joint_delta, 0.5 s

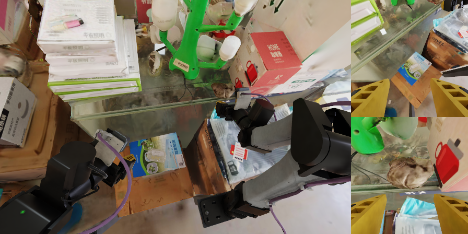R joints -28 108 24 52 -21 -12, 363 -388 20, 87 -6 -49, -7 -100 0, 71. L joints -41 61 29 -11 3 3, 226 50 115, 52 -52 -68, -71 -70 0, 61. Camera 95 -22 615, 37 -20 -91, -23 -97 12

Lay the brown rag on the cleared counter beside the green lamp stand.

R496498501503491499499 L500500500500500500501
